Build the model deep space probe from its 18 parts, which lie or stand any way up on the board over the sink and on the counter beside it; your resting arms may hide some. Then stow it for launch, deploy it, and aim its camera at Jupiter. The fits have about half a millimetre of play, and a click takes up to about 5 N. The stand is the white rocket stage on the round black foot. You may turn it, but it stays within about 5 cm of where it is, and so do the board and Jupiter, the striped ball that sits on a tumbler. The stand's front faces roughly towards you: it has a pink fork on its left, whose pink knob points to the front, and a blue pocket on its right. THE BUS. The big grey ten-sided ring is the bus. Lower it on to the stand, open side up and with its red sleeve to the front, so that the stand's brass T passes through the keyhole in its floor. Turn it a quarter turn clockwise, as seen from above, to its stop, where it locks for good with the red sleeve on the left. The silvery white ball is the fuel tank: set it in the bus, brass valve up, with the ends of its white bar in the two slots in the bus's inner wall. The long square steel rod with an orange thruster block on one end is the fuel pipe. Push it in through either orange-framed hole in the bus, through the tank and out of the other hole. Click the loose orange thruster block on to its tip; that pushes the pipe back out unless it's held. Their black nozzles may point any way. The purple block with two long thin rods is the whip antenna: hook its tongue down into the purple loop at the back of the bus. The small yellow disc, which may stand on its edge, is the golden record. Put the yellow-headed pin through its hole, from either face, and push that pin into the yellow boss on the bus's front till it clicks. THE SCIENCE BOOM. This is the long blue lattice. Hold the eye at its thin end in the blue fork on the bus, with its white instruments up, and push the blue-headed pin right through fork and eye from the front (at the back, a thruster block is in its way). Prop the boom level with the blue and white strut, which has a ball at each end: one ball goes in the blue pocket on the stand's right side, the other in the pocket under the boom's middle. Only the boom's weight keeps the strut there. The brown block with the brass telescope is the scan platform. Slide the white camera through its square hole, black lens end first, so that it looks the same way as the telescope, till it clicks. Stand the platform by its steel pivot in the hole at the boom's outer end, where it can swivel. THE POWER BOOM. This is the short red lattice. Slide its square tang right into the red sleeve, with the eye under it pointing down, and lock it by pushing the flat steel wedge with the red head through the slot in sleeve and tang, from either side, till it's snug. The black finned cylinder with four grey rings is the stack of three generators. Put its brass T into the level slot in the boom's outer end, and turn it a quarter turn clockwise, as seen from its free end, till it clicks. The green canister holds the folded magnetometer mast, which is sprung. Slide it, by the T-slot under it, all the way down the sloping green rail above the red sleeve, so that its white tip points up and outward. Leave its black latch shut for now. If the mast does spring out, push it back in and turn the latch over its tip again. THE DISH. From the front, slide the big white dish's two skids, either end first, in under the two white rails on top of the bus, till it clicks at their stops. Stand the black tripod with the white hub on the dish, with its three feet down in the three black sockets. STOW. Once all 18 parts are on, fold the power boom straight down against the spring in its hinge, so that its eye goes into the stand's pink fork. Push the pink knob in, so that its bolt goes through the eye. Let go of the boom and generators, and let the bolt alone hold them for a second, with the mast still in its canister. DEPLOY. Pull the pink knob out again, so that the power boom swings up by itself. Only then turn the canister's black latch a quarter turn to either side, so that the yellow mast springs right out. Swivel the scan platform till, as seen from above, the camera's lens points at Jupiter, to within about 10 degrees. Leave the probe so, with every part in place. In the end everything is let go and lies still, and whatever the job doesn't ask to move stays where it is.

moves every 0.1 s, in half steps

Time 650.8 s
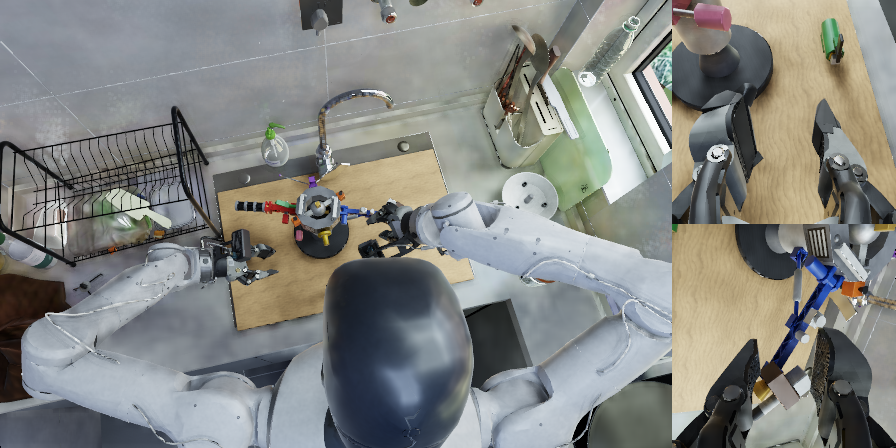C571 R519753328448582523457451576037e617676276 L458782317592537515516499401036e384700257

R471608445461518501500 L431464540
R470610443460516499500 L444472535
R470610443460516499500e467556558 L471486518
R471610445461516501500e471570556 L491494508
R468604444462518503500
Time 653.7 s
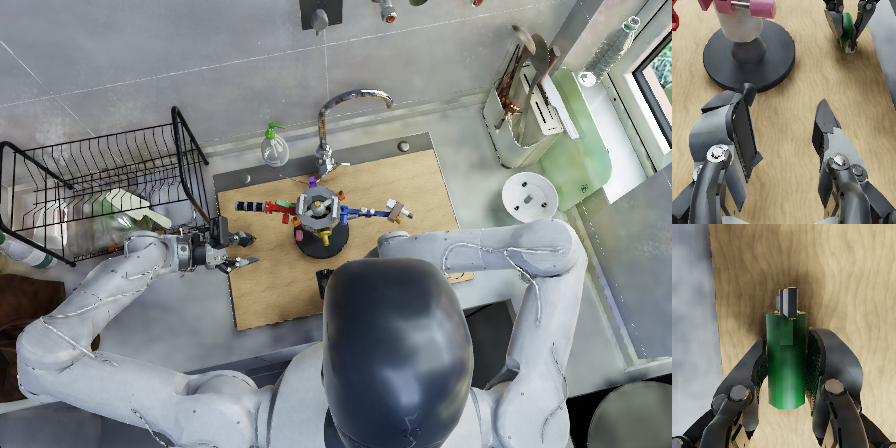C571 R500807305449585490481500598026e594706300 L449777322591537516517500402036e384698257

R503500498502500499475
R502500496500500500475
R502500499
hold
hold
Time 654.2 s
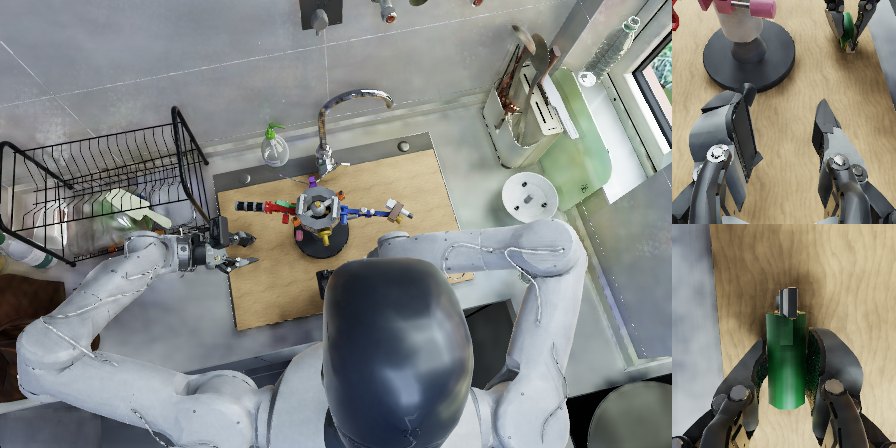C571 R500807305449585490481500598026e594706300 L449777322591537516517500402036e384698257

hold
R502488499
R502474499
R500456500
R498446501
R499464503
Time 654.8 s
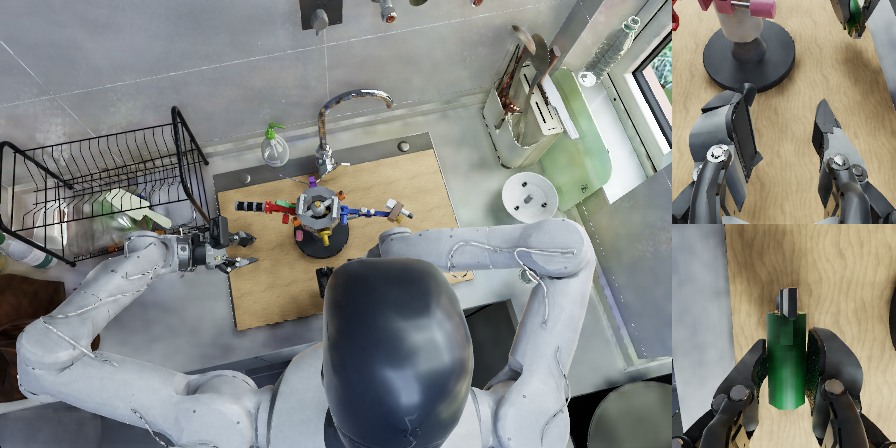C571 R500800305449585490481500598026e596702299 L449777322591537516517500402036e383698256

R501486502
hold
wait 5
R500476500 L500492504509492499500
R499450498 L502484508518486496500
R492416502502502508490 L504474507526478493500
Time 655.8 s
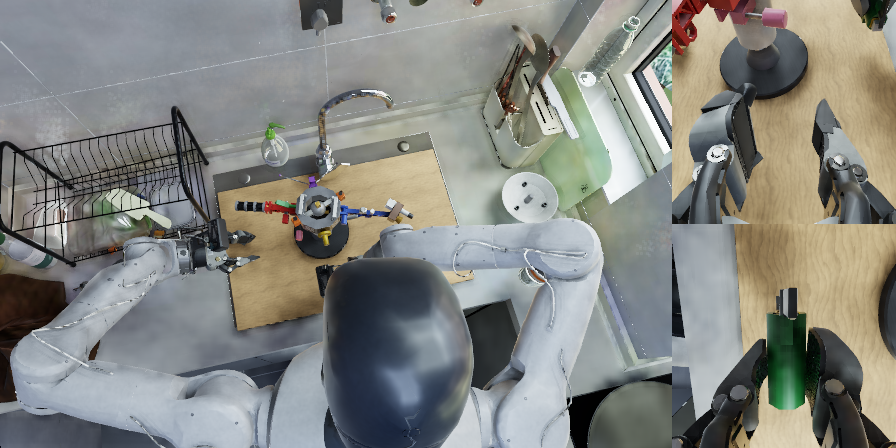C571 R500792304448585490481501598026e598698297 L449775324590534526525509404036e382701250

R488398503504502514490 L504470507531474493500
R478390506508506521490 L507464507534472491500
R469390510512508528490e549494472 L506462510537472491500
R455398526509508530490e531510486 L506460510538470489500
R445408544503510528490 L505462509536470490500
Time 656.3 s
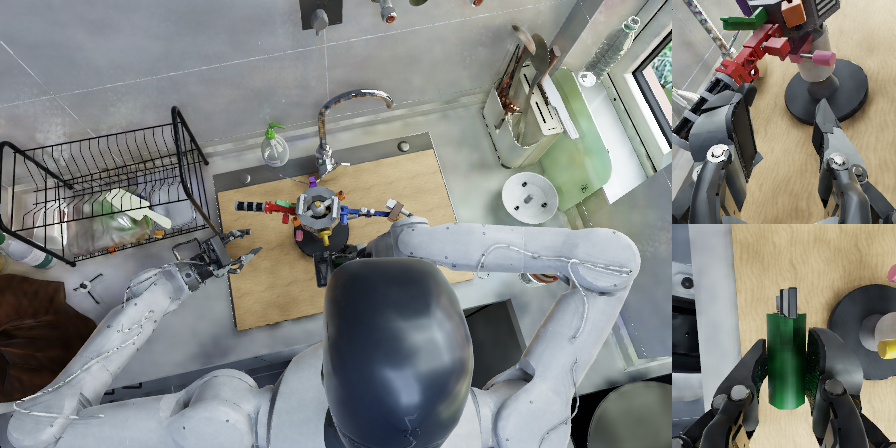C571 R492766308432573498488492599026e606694292 L451766327581513558550536422036e380714228

R436418556501512528490 L506468506534472491500
R431424564500510526490 L506468506534472491500
R429428565499510524490 L508468505532472492500
R429428565499510524490 L508468505535472492500
R426436567499508524490e457530526 L508470505535474492500
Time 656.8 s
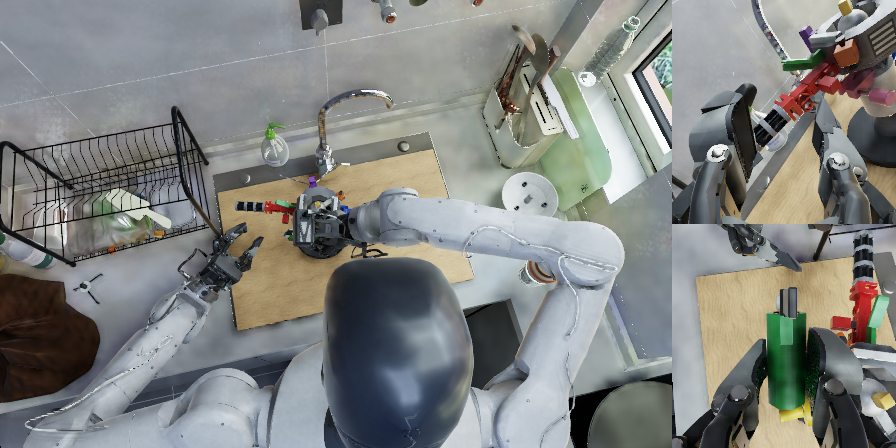C571 R475747324417556504499491600026e599695296 L451757330562485577571554454036e383723220

R425444572496508524490e447536528 L509470506532474492500
R423460578491510520490 L509472506525478491500
R424468579491508515490 L506478506522482494500
R434482569491506512490 L502488503512490497500
R442492559493506511490
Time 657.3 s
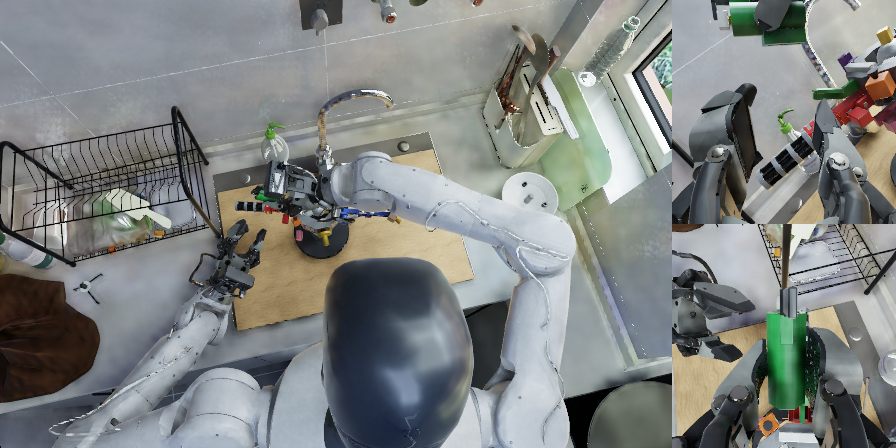C571 R458738343410543507507498600026e585702302 L453751331549467581579557475036e387735217

R460518539494504506490
R474536523496502505490e469542507
R486554508e484546505
R494560501
R497538499
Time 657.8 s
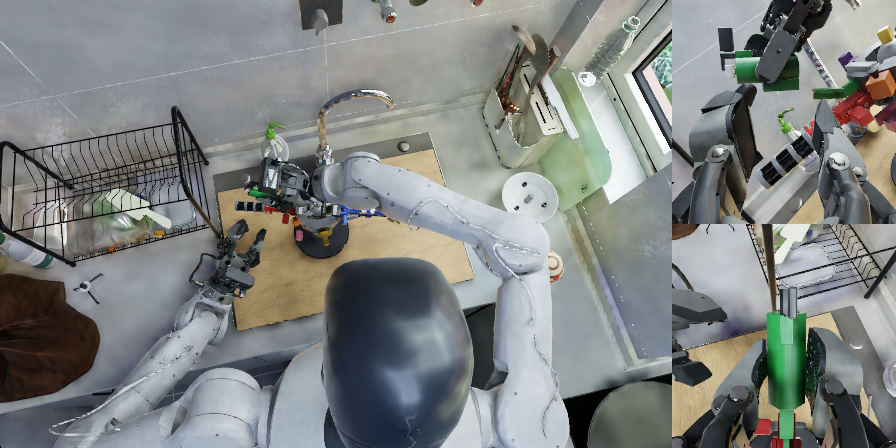C571 R453746347409541507508500600026e579709303 L453752331549467581579557476036e387735217

R500516500
hold
hold
R504506500
R509510499501502502490
R510514501
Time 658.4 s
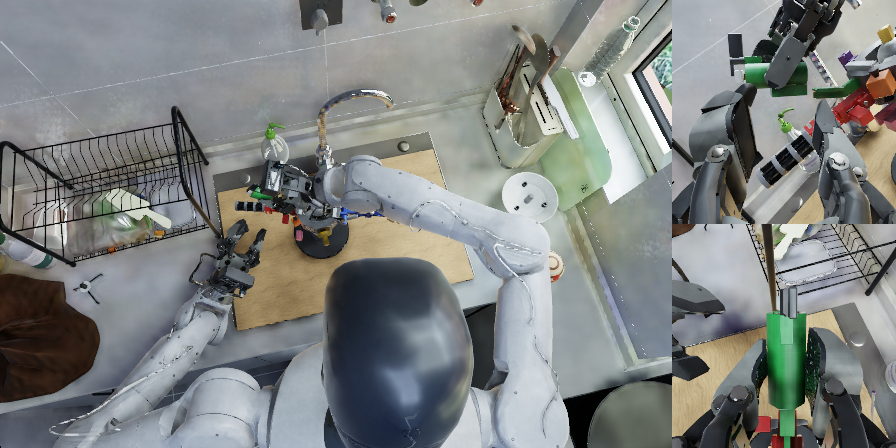C571 R454749346409540508508500600026e580710303 L452752331549467581579557476036e387735217

R510512501
R510508501
R507506500
R507508500
R507508500
